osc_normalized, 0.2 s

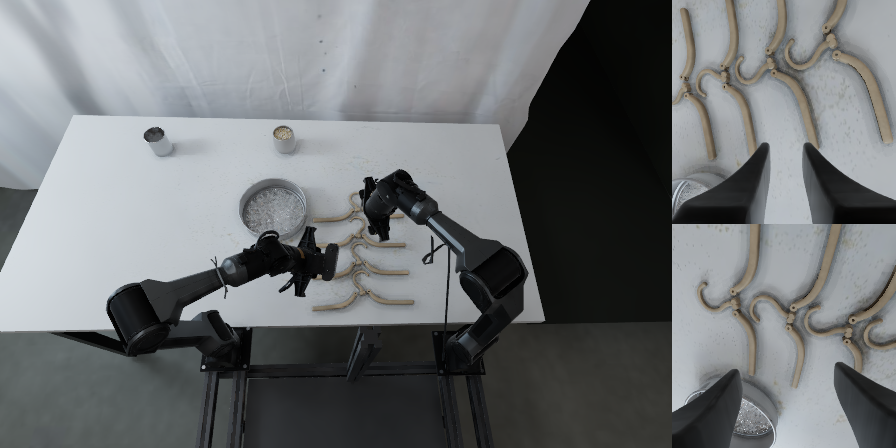R 307 -59 170, 20 16 -97, -94 -25 -24, 70. L 182 70 143, 29 -37 -88, -92 13 -36, 22. Camera -165 25 1021, 47 0 -89, 3 -100 1

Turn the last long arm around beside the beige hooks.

done
